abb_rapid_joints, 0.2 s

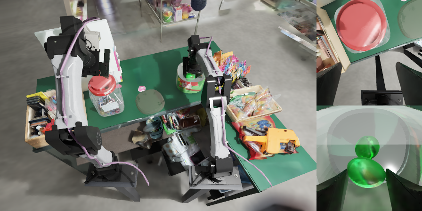R joints 9 146 140 -62 4 8, 544 -153 71, 39 0 -92, 0 -100 0, 58. L joints 10 86 110 -79 5 11, 311 279 322, 58 3 -82, -2 -100 -4, 86. Camera -169 15 834, 55 2 -84, 2 -100 -1
T_ROB_R: MoveAbsJ [8.6,145.6,140.0,-61.6,3.5,7.6], vmax, fine, tool0;
T_ROB_R: g_MoveTo 57.9;
T_ROB_L: MoveAbsJ [10.4,86.5,110.2,-78.8,4.5,10.7], vmax, fine, tool0;
T_ROB_L: g_MoveTo 86.1;

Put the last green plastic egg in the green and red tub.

T_ROB_R: MoveAbsJ [8.5,145.5,139.7,-61.4,3.5,7.6], vmax, fine, tool0;
T_ROB_R: g_MoveTo 70.2;
T_ROB_L: g_MoveTo 87.0;
